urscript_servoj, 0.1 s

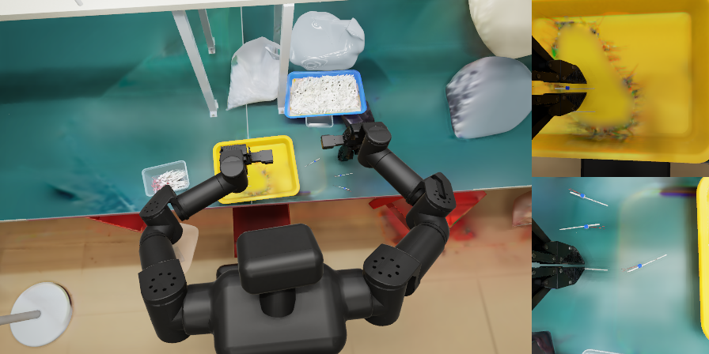R joints -53 -50 69 -79 11 24 71, 497 -322 24, 0 6 -100, 100 3 0, 5. L joints -50 23 -74 -91 -32 65 -80, 443 83 25, 0 -5 -100, -100 -4 1, 16. Camera 56 14 1231, 30 -2 -96, -7 -100 -1
servoj([-0.9180, -0.8750, 1.1985, -1.3847, 0.1943, 0.4263, 1.2318]) # right
rq_move(242) # right
servoj([-0.8717, 0.3948, -1.2877, -1.5943, -0.5526, 1.1321, -1.4049]) # left
rq_move(217) # left

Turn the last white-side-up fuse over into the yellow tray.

servoj([-0.9032, -0.9694, 1.1049, -1.4400, 0.0401, 0.3335, 1.2444]) # right
rq_move(250) # right
servoj([-0.7873, 0.5018, -1.1136, -1.7160, -0.4427, 1.0280, -1.3500]) # left
rq_move(213) # left
